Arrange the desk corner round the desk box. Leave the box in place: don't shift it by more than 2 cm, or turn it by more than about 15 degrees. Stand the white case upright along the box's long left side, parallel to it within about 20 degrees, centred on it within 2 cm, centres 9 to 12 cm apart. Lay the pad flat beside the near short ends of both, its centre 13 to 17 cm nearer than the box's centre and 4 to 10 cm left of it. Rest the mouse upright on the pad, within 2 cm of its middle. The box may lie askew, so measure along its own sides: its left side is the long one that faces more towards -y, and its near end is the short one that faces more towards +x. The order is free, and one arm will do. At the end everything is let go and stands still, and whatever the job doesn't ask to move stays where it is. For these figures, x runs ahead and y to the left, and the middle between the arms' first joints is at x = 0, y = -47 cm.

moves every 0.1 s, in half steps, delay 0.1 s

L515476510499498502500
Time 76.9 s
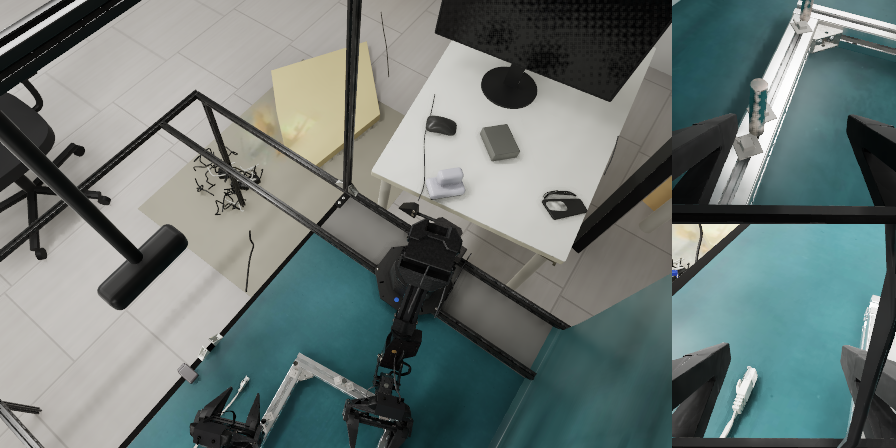C562 R446783283524532592597492477062 L515783251476533409403490522061

L530454516496494503500
L560414533496488505500
L581390545498484504500
L605398559505478503500
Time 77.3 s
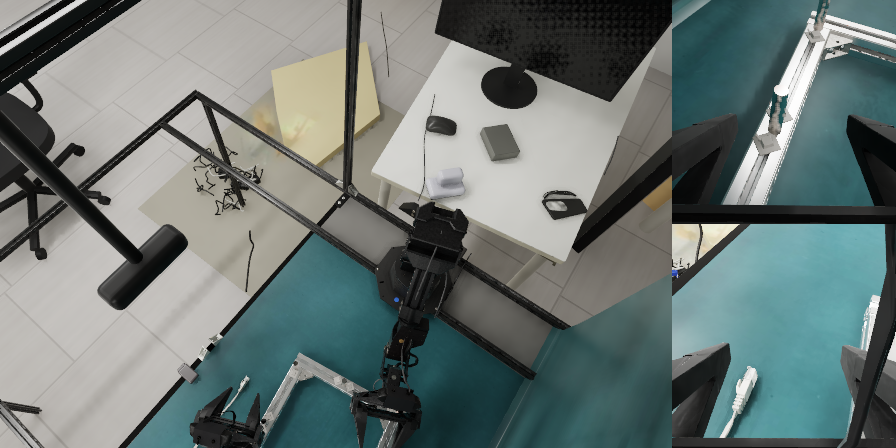C562 R446783283524532592597492477062 L524772256481533408402488516062

L620420568513476502500
L630450577519470502500
L637468580526466501500
L634484586531462504500
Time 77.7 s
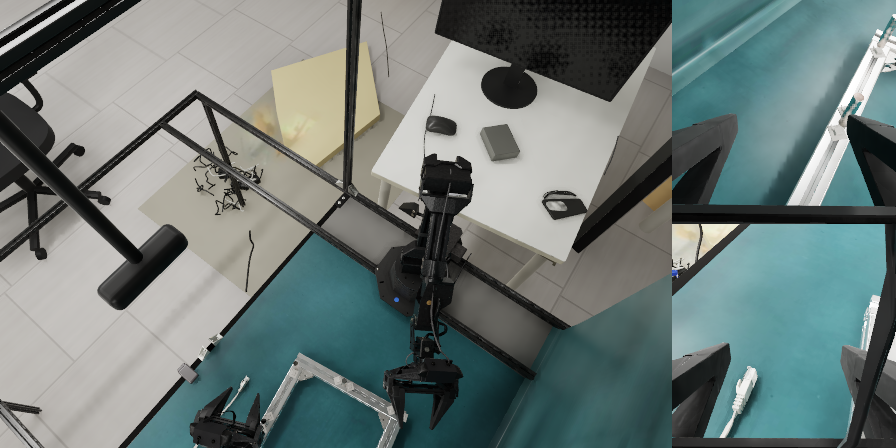C562 R446783283524532592597492477062 L546761269497542409401485497062

L636492587535458506500
L630498595538454509500
L626498599541454511500
L618492602541450515500
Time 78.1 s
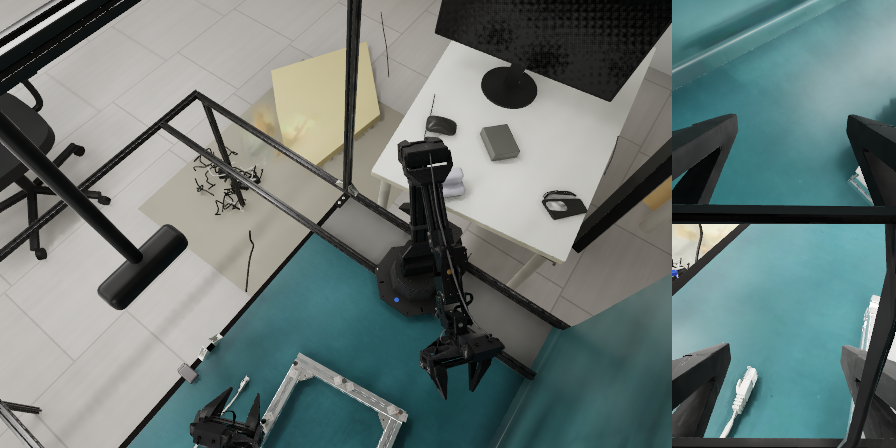C562 R446783283524532592597492477062 L569762287517563424407484466062

L613490607541448517500
L605492614542444524500
L603494620542442529500
L597496626540438532500
